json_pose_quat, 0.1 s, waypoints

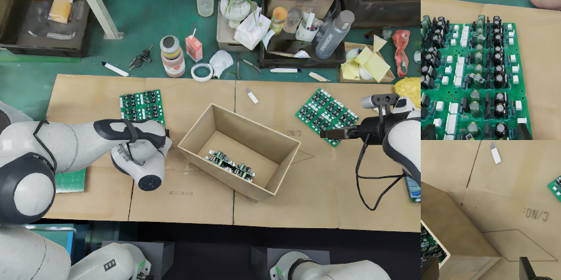R 435 -348 288, 21 48 -85, 28 -86 -42, 78. L 509 260 16, 70 18 -69, 24 -97 -1, 79. Camera 164 7 1073, 28 1 -96, 4 -100 0
{"right": {"position": [0.435, -0.348, 0.288], "rotation": [0.234, -0.956, -0.114, -0.139], "gripper": 0.078}, "left": {"position": [0.509, 0.260, 0.016], "rotation": [0.051, -0.912, -0.111, -0.392], "gripper": 0.079}}

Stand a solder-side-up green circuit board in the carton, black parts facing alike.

{"right": {"position": [0.463, -0.417, 0.244], "rotation": [0.250, -0.894, -0.238, -0.286]}, "left": {"position": [0.510, 0.258, 0.012], "rotation": [0.053, -0.909, -0.110, -0.399], "gripper": 0.078}}
